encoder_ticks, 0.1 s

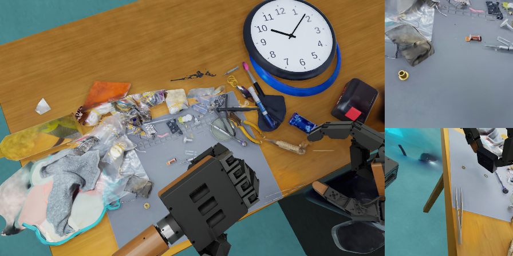R joints 122 -70 19 64 -80 -72 -7, 531 -176 152, 11 85 -52, -97 21 13, 83, tips -95 -66 155, -126 -152 153, -102 -172 151, -37 -91 43, -19 -109 35. L joints -126 -73 -43 82 61 -7 108, 523 17 61, 30 -1 -95, 86 -42 28, 48, tips -90 72 150, -114 137 147, -75 138 150, -37 90 43, -18 109 35. Camera 444 150 760, 29 -12 -95, -10 -99 10
3440,1250,2268,2774,1133,1224,1974,83,-95,-66,155,-126,-152,153,-102,-172,151,-37,-91,43,-19,-109,35,609,1220,1563,2985,2741,1969,3279,48,-90,72,150,-114,137,147,-75,138,150,-37,90,43,-18,109,35

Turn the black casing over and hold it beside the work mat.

3440,1250,2268,2774,1133,1224,1974,82,-95,-66,155,-126,-152,153,-102,-172,151,-38,-91,42,-19,-109,35,635,1186,1582,2998,2763,1835,3211,47,-90,72,150,-114,136,148,-75,138,150,-37,91,43,-19,110,35
